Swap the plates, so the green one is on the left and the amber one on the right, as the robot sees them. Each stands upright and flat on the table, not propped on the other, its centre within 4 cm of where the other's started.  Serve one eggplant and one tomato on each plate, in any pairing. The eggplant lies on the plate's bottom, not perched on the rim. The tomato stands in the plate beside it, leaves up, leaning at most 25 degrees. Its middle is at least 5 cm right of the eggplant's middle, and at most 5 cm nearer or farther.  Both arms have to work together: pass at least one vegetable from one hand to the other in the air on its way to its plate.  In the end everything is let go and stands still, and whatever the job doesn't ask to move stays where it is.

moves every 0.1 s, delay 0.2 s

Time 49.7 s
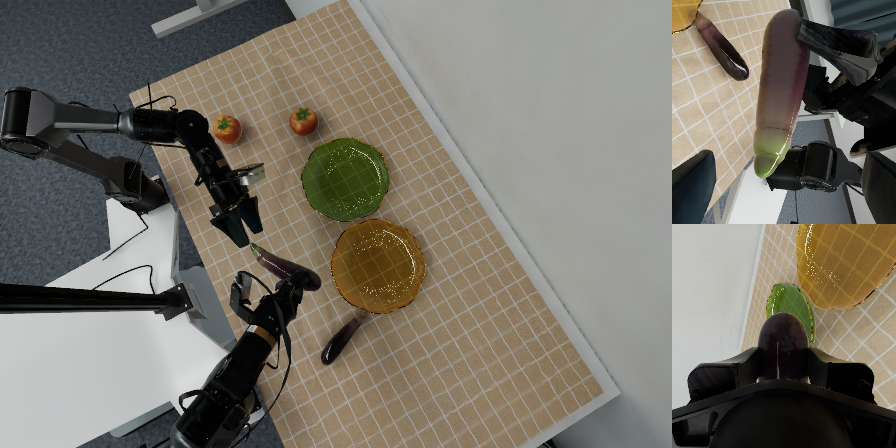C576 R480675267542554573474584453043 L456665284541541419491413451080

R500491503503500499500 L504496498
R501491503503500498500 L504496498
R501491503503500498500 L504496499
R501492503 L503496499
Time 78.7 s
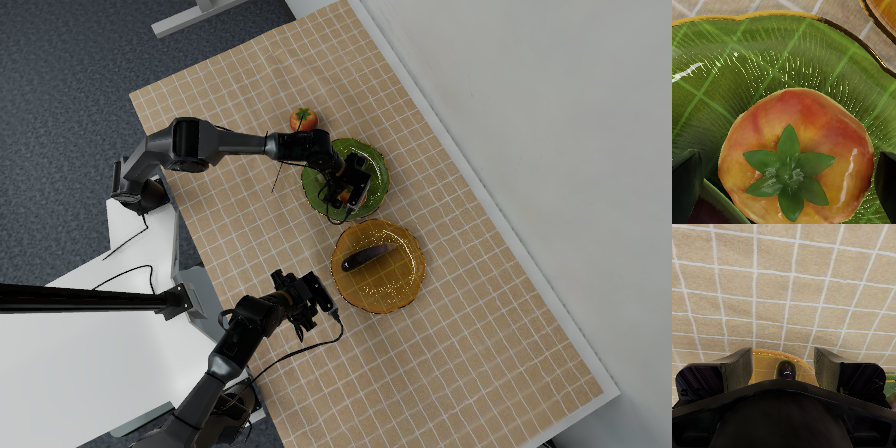C576 R480704260529594520444499583055 L508719328534594490452508413095

L471479539490498501500
L478486527492499501500
L478487526492499500500
L475487527491498499500
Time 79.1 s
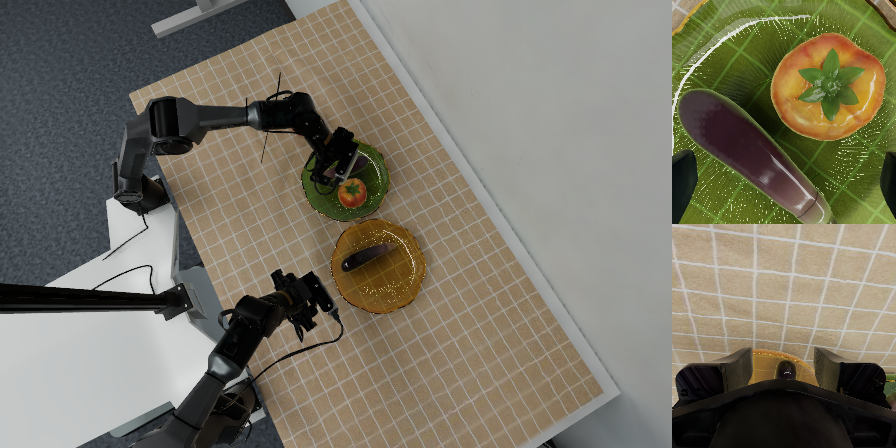C576 R480704260529594520444499583055 L500710340534592482454500411101

L471486530489498498500
L477487526491498498500
L476488526491497496500
L474489527490496494500
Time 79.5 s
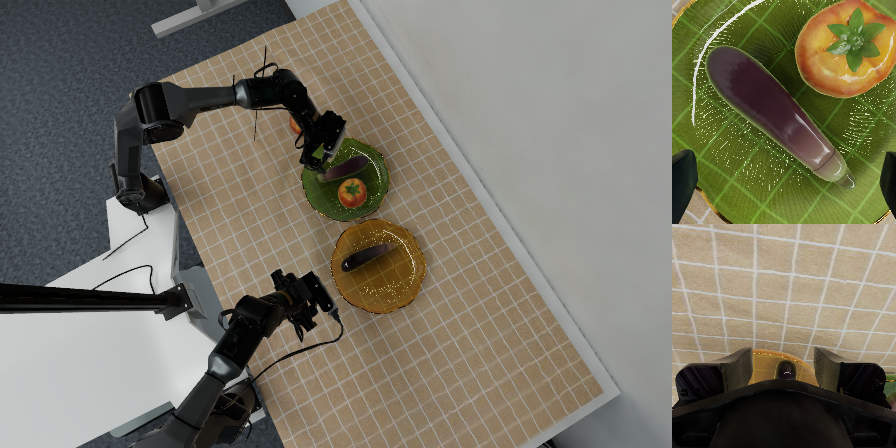C576 R480704260529594520444499583055 L494708349536590475457492410101

L471490529489496492500
L478490525492497494500
L478492525493496492500
L476493526493494490500
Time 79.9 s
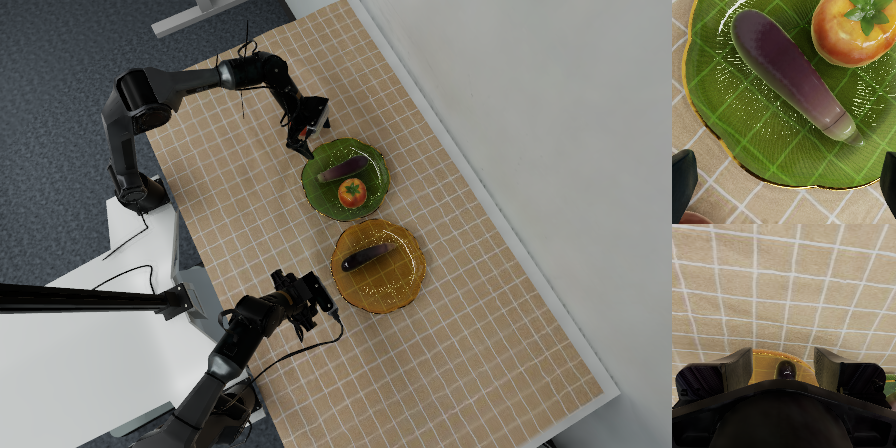C576 R480704260529594520444499583055 L486706358542585467461484409101

L474494529492493489500
L473496534494490488500
L474497534496488488500
L475498531497489488500
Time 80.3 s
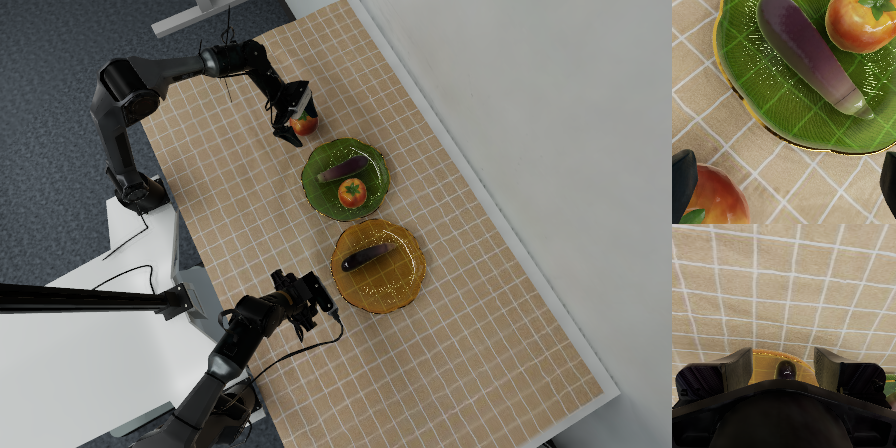C576 R480704260529594520444499583055 L478707367551577462466478409101

L483496522498492491500
L486495517499493493500
L487495515500493494500
L487495513500494494500
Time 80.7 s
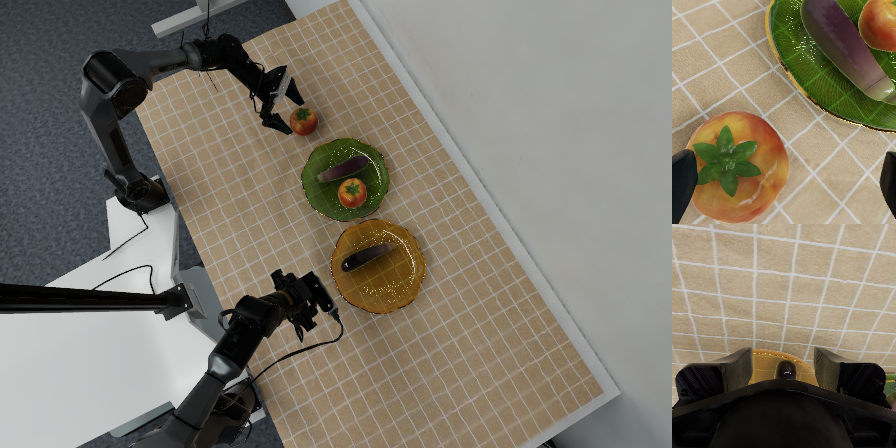C576 R480704260529594520444499583055 L471708376563570467475478406101

L488495513501494495500
L490495511501495496500
L492495509501496496500
L492495508500497496500
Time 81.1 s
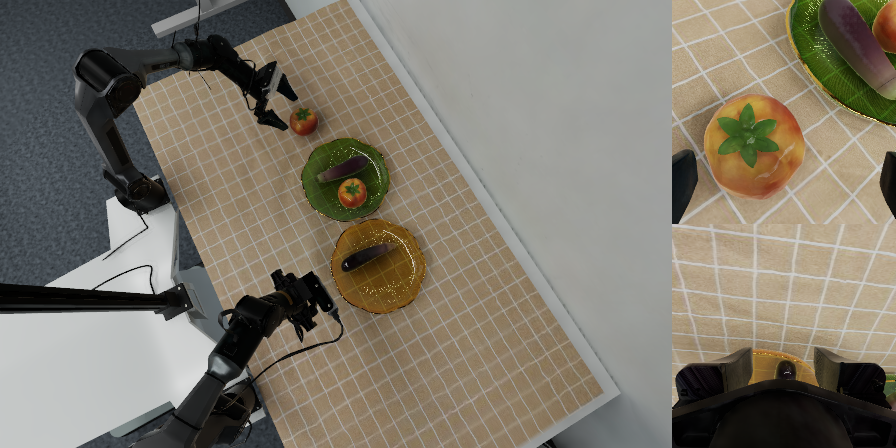C576 R480704260529594520444499583055 L467709380568567471481478404101

L492495508500497496500
L492495508500497497500
L494494507500497497500
L496494504
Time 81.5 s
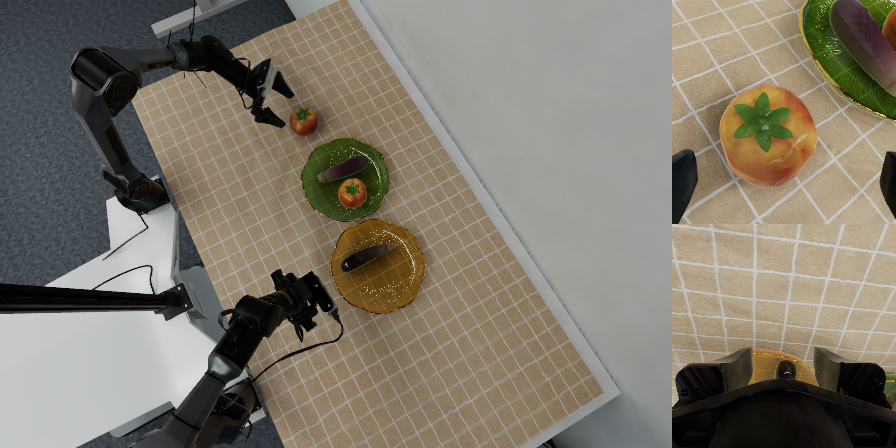C576 R480704260529594520444499583055 L465709382571565474484479404101

L497494502
L498494501
L498493501
L499493501
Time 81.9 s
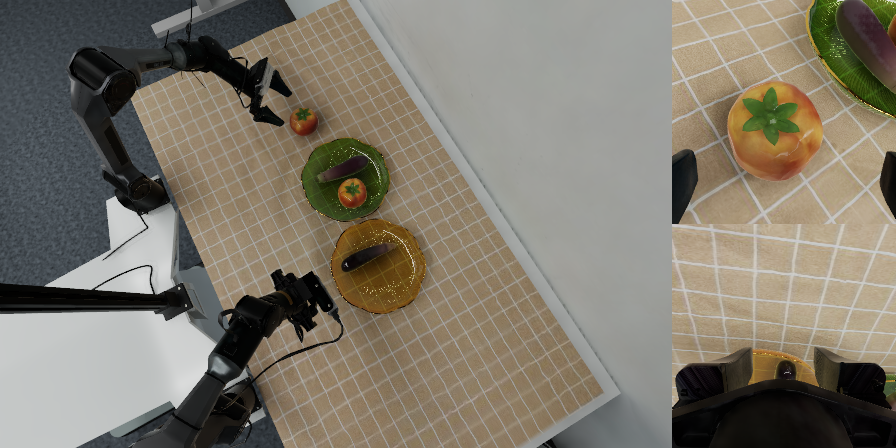C576 R480704260529594520444499583055 L464709383572565475485479403101

L499495501
L499497500
L500498499
L500498498
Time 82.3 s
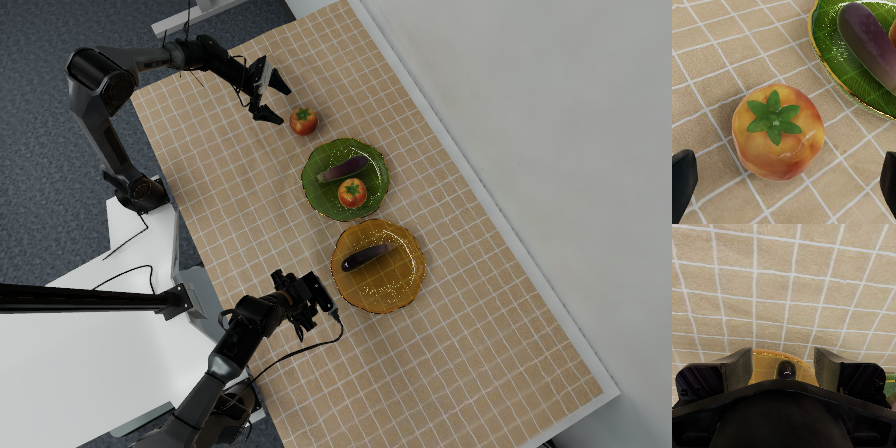C576 R480704260529594520444499583055 L464708384573564476486480403101

L500499498
L500499498
hold
hold
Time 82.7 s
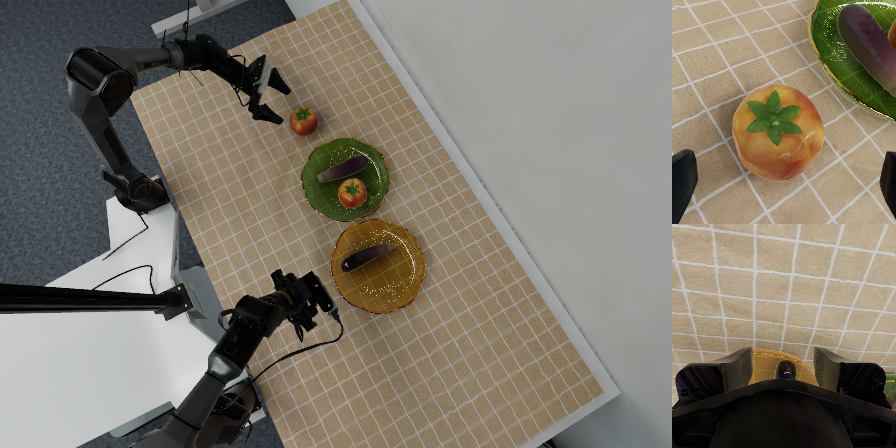C576 R480704260529594520444499583055 L464708384573564476486480403101

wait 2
L509512498
L518523496
L524532496
L524534496
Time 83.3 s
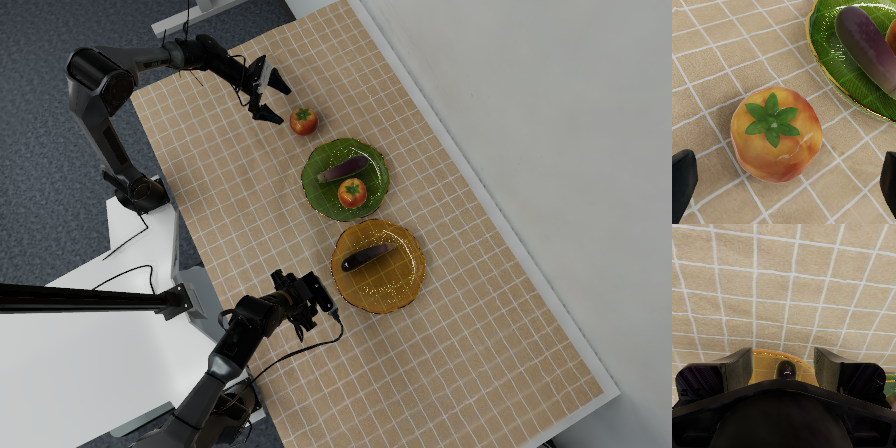C576 R480704260529594520444499583055 L465708384574563475485479403101

L521530498
L517522501
L515518502
L513516502
